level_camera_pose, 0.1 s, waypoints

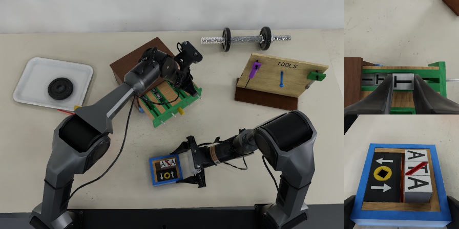R 23 845 163, -81 57 -16, -20 0 98, 88. L 50 736 431, 37 88 29, 60 1 -80, 22. Camera 865, 0 92 38, 100 -1 0
R506711291419557484480500598088 L512684358537588529560501420022

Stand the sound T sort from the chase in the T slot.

R507714291422560484480500598076 L514684356535588534560507420012
